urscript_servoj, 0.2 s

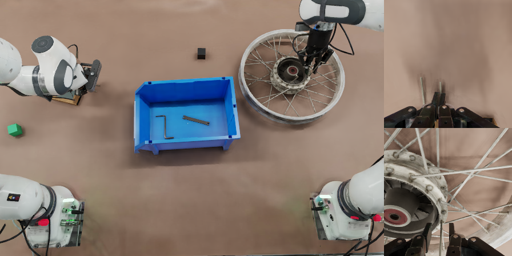R joints 4 27 2 -105 0 103 1, 494 -471 103, -50 -5 -87, 11 -99 0, 26. L joints -8 17 -3 -144 -9 168 101, 475 447 15, 7 -1 -100, -97 22 -7, 2. Camera -81 4 1065, 33 1 -94, -1 -100 -1
servoj([0.0668, 0.4708, 0.0340, -1.8303, -0.0059, 1.7907, 0.0200]) # right
rq_move(178) # right
servoj([-0.1480, 0.3004, -0.0533, -2.5074, -0.1515, 2.9377, 1.7543]) # left
rq_move(250) # left

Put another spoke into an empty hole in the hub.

rq_move(177) # right
servoj([-0.1460, 0.2958, -0.0678, -2.5078, -0.1615, 2.9335, 1.7510]) # left
rq_move(255) # left
